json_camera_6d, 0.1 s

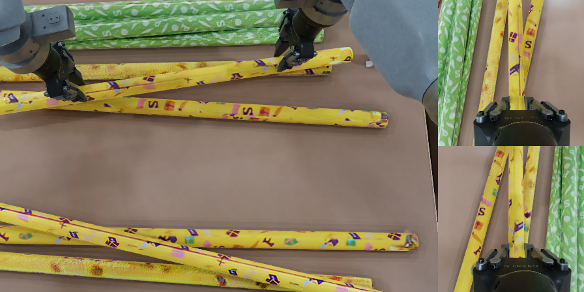R 107 -150 1068, -26 34 91, -18 -94 30, 26. L -238 -95 1040, 23 26 94, 18 94 -30, 26. Camera 979, 0 -40 -92
{"right": {"position": [0.107, -0.150, 1.068], "rotation": [-0.950, 0.082, -0.300, -0.175, -0.937, 0.301], "gripper": 0.026}, "left": {"position": [-0.238, -0.095, 1.040], "rotation": [0.958, -0.233, -0.167, 0.176, 0.937, -0.302], "gripper": 0.026}}

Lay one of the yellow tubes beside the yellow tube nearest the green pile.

{"right": {"position": [0.106, -0.160, 1.051], "rotation": [-0.949, 0.085, -0.303, -0.180, -0.938, 0.298], "gripper": 0.017}, "left": {"position": [-0.238, -0.104, 1.024], "rotation": [0.957, -0.235, -0.169, 0.178, 0.938, -0.296], "gripper": 0.017}}
